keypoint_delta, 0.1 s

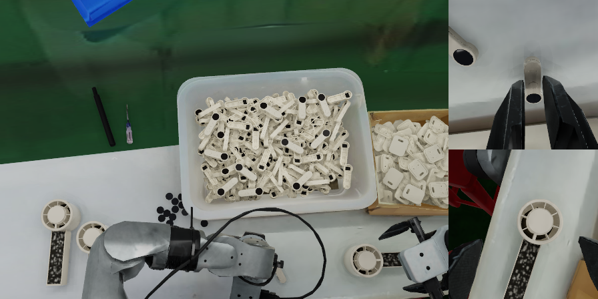R 284 756 9, -52 83 -21, -36 1 93, 80. L 49 849 39, 2 99 15, -99 0 17, 12. Camera 867, 0 97 26, 100 0 0

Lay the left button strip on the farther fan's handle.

R500500500501500496498500504 L494485505515501498491501501
